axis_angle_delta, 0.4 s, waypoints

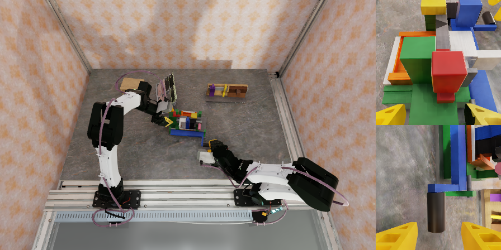R 220 -111 63, 76 35 -54, 60 -8 79, 39. L 370 76 92, -10 -84 -54, -99 12 0, 51. Camera -164 10 953, 49 -1 -87, -1 -100 1

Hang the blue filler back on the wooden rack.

right position: -0.3 -0.7 0.3; rotation: -0.45 0.57 -0.69 3.3; gripper: 3.8
left position: 0.0 1.3 0.9; rotation: -0.78 0.45 -0.42 0.5; gripper: 5.2
